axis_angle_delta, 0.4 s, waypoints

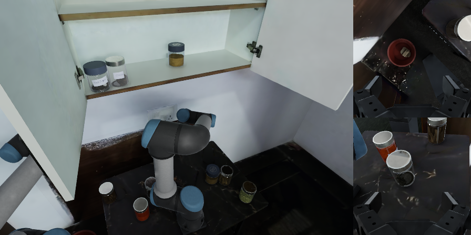R 340 -277 209, -37 64 -67, 91 38 -14, 85. L 334 303 320, -1 0 -100, -66 -75 0, 85. Camera -432 -77 1099, 75 -26 -61, -32 -95 0

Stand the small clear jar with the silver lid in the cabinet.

right position: -8.5 10.4 -11.9; rotation: 0.74 0.19 0.65 31.5; gripper: 8.5
